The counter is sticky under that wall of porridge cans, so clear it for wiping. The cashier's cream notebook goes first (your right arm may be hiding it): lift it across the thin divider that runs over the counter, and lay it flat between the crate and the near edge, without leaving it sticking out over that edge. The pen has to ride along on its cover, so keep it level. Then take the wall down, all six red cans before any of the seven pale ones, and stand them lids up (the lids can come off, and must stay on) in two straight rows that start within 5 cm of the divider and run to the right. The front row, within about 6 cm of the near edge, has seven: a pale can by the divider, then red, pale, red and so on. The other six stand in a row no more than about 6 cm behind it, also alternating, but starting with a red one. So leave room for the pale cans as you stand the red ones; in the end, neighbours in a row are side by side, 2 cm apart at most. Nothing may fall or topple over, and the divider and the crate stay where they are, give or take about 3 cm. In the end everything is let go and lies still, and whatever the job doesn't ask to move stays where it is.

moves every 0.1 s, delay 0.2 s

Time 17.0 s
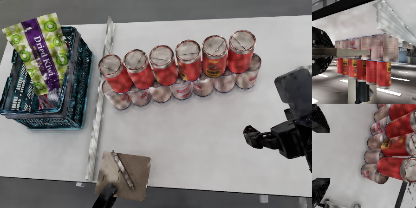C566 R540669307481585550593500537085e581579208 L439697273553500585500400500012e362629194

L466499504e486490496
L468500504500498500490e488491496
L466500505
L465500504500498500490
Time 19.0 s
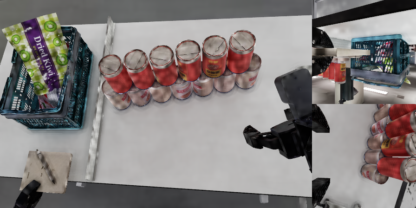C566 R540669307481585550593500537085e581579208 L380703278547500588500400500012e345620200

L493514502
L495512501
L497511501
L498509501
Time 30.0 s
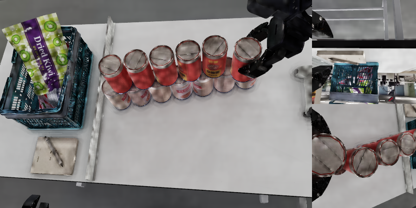C566 R531666345448584512521499598064e561563268 L380710267507531595502405531054e353614177

R495507466
R495510463500498500490
R496506475
R496508477499498501490
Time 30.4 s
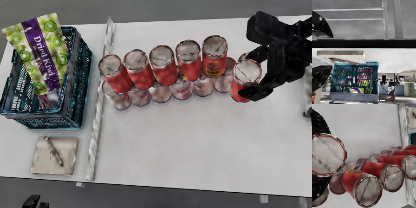C566 R529668332448585510518499598064e568559260 L380710267507531595502405531054e353614177

R496512473
R496516464500498500490
R497511474
R496510476499498500490
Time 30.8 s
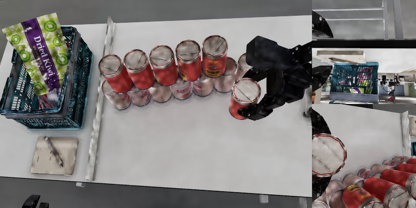C566 R528672321447584509516499599064e572559255 L380710267507531595502405531054e353614177

R496513472
R495517464499498500490
R496512474
R496511476500498501490
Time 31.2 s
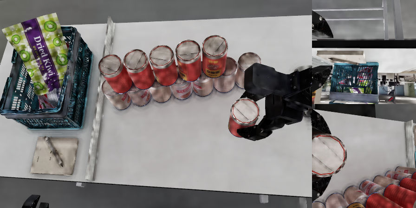C566 R526677310447585508513499599064e574560250 L380710267507531595502405531054e353614177

R496513472
R495518463499498500490
R496512475
R496514479
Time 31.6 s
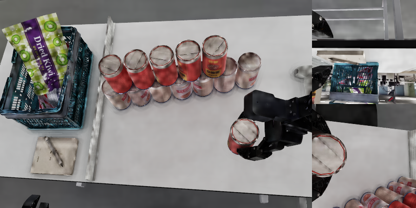C566 R525682299447584507511499599064e577562245 L380710267507531595502405531054e353614177

R496520477500498500490
R496523471
R497522479
R498519486
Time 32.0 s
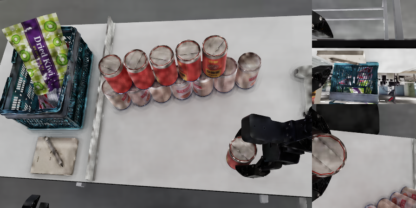C566 R524688291447584505509499600064e577564244 L380710267507531595502405531054e353614177

R498516489
R498513492
R499508495
R499506497
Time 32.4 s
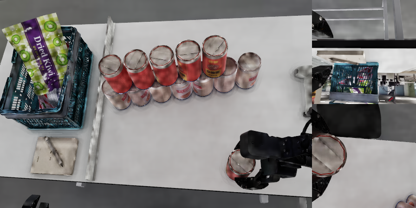C566 R524695286447585505509500600064e576567246 L380710267507531595502405531054e353614177

R499507499
R498508499
R498508498
R499507498
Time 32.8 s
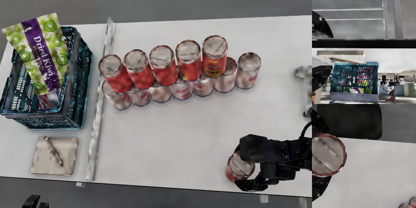C566 R524698285447585505508500600064e576569247 L380710267507531595502405531054e353614177

R499506499
R499505500
R498502499
R498501499
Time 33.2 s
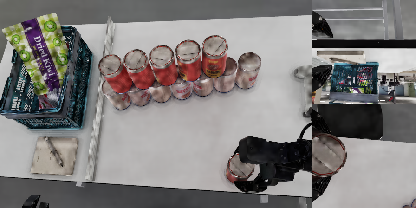C566 R524701285447585504508500600064e575571249 L380710267507531595502405531054e353614177

hold
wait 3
R499500499500499500516
R499500499500499500516
R500500499500499500514
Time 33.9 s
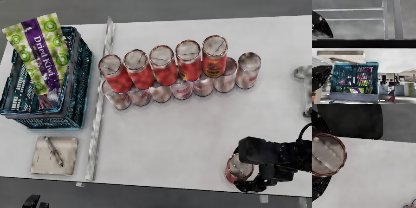C566 R523701285447585504508500600065e574571249 L380710267507531595502405531054e353614177

R501501499500499500506
hold
R502501499
hold
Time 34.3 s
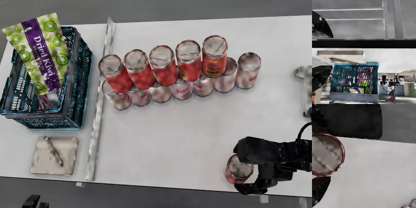C566 R523701285446584504507499600079e574571250 L380710267507531595502405531054e353614177

hold
R501496499
R501491499
R503480500
R505471500
R505461505
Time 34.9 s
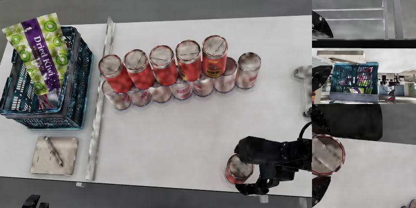C566 R524699284446584503506500600079e576569247 L380710267507531595502405531054e353614177

R505454509
R502453521
R500456530
R499466536
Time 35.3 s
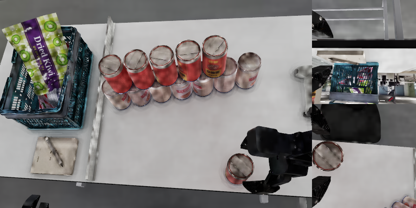C566 R526684285447585502506501600079e580563235 L380710267507531595502405531054e353614177

R499476535
R499481533
R499485533
R498486535
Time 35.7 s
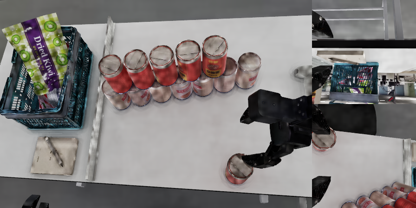C566 R526671298446584504507500600079e580559236 L380710267507531595502405531054e353614177

R498487535
R499492524
R499492524500500500505
R499490528500501500505
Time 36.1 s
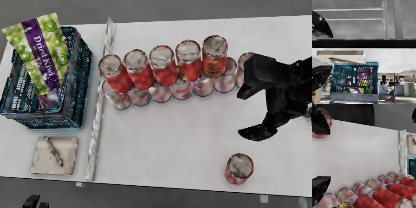C566 R525665311446584504507500600079e575555247 L380710267507531595502405531054e353614177

R498486536
R498491524
R498493525
R498493530
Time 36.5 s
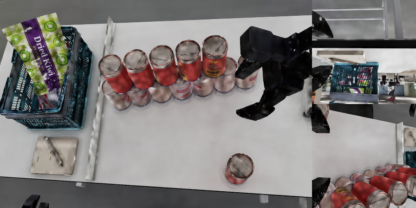C566 R524661322447584505507499600084e571554254 L380710267507531595502405531054e353614177

R498491538
R499495525
R499497525
R498498528
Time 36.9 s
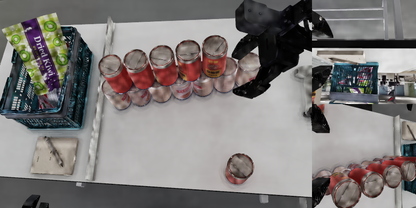C566 R523658334446584504507499600084e566555262 L380710267507531595502405531054e353614177

R497496531
R499498522
R500500518
R499500516
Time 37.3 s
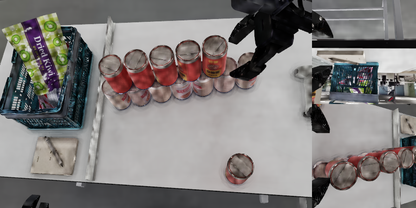C566 R522657344447584504507499600084e560558269 L380710267507531595502405531054e353614177

R499500514
R499500511
R499500509
R499500508
